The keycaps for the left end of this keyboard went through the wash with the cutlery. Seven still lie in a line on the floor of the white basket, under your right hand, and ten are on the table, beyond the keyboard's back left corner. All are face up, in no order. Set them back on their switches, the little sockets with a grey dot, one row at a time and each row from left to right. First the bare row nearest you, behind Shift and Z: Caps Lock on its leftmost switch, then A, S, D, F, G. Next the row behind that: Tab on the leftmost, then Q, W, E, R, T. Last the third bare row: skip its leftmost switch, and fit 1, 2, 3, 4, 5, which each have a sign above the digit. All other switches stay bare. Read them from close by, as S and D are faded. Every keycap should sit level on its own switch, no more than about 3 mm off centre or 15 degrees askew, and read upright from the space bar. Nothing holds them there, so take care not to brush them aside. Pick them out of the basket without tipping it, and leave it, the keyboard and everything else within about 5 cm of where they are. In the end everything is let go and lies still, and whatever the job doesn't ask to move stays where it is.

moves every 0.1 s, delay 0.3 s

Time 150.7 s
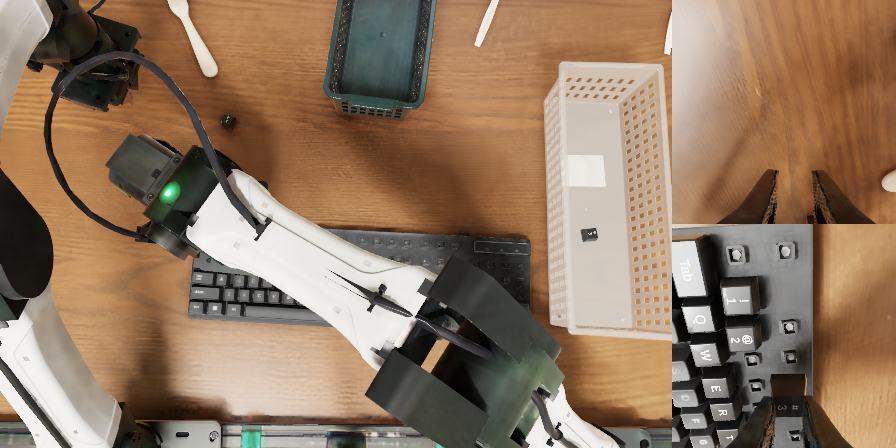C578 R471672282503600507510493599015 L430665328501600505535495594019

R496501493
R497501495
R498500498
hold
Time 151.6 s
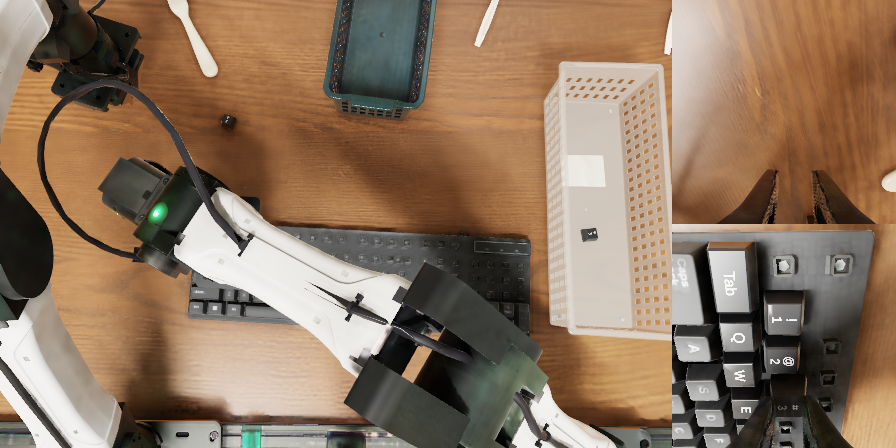C578 R470673279504600506507494600015 L430665328501600505535495594019

R498498501
R498497501
R498496501
R498496502
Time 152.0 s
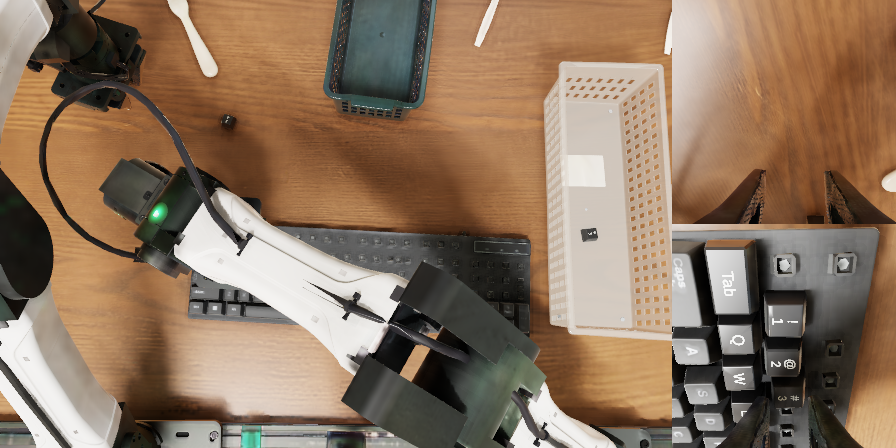C578 R470674278505600505507494600020 L430665328501600505535495594031

R498497502
hold
R499490501501500502500
R497481502503500504500
R510466503503505504500 L508500501
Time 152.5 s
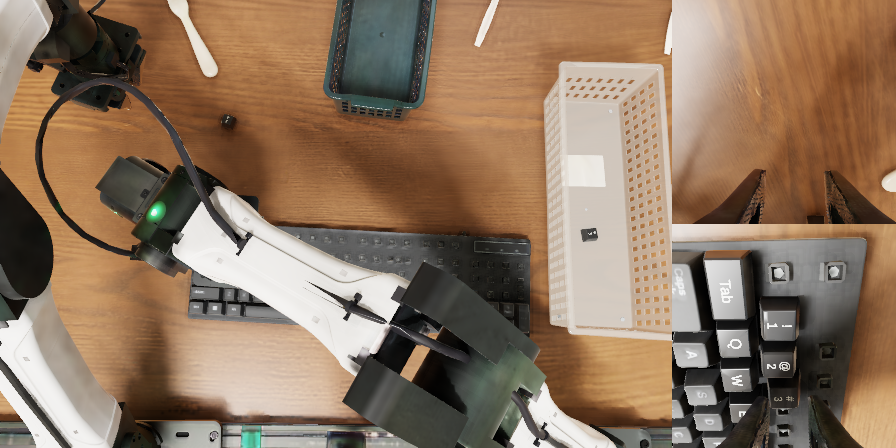C578 R469673279504600506507494600020 L430665328501600505535495594031

R522452504502511504500 L517500501
R550448506502521505500 L534500501
R572455510502529506500 L550500502
R590468512501534505500 L563503501
R592477511500536505500 L566505500
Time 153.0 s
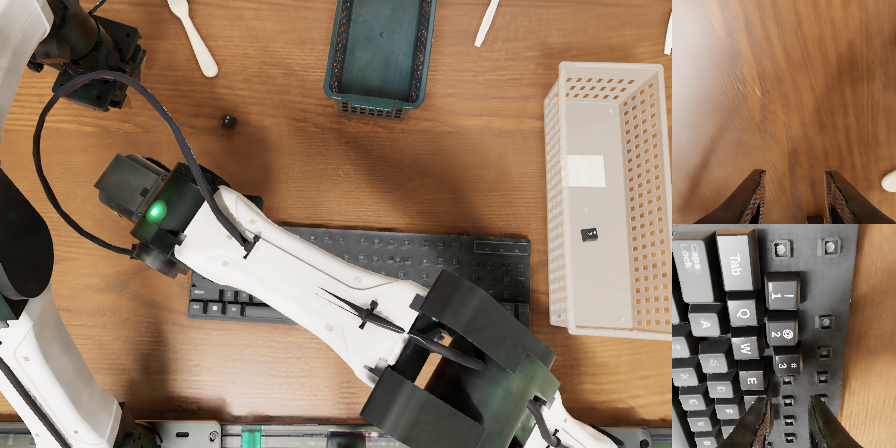C578 R474665278503600506514493599020 L432665328501600504534496594031

R591481506500536504500 L553513498
R589482505500535504500 L540519496500496500500
R588482504500535505500 L522520496500496501500
R589483503500535505500 L511521491498497501500
